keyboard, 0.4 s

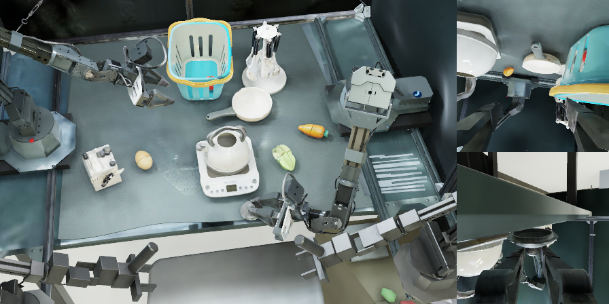R 63 1210 707, -91 24 33, -34 -2 -94, 19. L -163 1088 989, 84 53 16, -26 11 96, 63. Camera 1247, 0 81 59, 100 0 0

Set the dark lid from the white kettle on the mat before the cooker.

R> d1 f3 x19
